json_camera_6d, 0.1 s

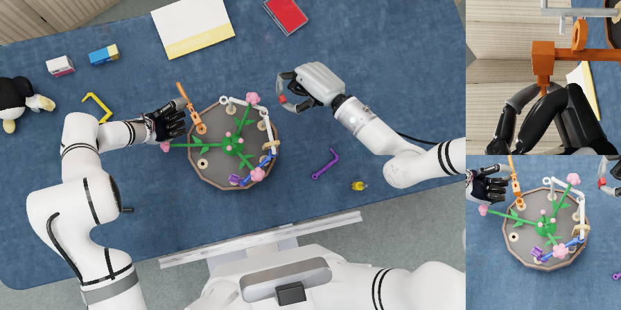R 114 -130 805, -79 36 49, -42 -91 -1, 14, tips -20 103 112, -37 117 136, -30 83 79, -44 83 63, -60 81 54. L -116 -138 872, 53 -84 8, 1 10 100, 8, tips 14 101 114, 41 112 136, 32 81 77, 43 81 61, 56 86 48. Camera 1008, 0 -10 -99
{"right": {"position": [0.114, -0.130, 0.805], "rotation": [-0.439, 0.209, -0.874, -0.420, -0.908, -0.006], "gripper": 0.014, "thumb": [-0.020, 0.103, 0.112], "index": [-0.037, 0.117, 0.136], "middle": [-0.030, 0.083, 0.079], "ring": [-0.044, 0.083, 0.063], "little": [-0.060, 0.081, 0.054]}, "left": {"position": [-0.116, -0.138, 0.872], "rotation": [0.845, 0.531, -0.061, 0.012, 0.096, 0.995], "gripper": 0.008, "thumb": [0.014, 0.101, 0.114], "index": [0.041, 0.112, 0.136], "middle": [0.032, 0.081, 0.077], "ring": [0.043, 0.081, 0.061], "little": [0.056, 0.086, 0.048]}}

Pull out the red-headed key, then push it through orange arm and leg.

{"right": {"position": [0.114, -0.130, 0.805], "rotation": [-0.440, 0.208, -0.874, -0.419, -0.908, -0.005], "gripper": 0.000, "thumb": [-0.020, 0.103, 0.112], "index": [-0.037, 0.117, 0.136], "middle": [-0.030, 0.083, 0.079], "ring": [-0.044, 0.083, 0.063], "little": [-0.060, 0.081, 0.054]}, "left": {"position": [-0.113, -0.131, 0.872], "rotation": [0.845, 0.532, -0.063, 0.013, 0.098, 0.995], "gripper": 0.000, "thumb": [0.015, 0.101, 0.114], "index": [0.041, 0.112, 0.136], "middle": [0.032, 0.081, 0.077], "ring": [0.043, 0.081, 0.061], "little": [0.056, 0.086, 0.048]}}
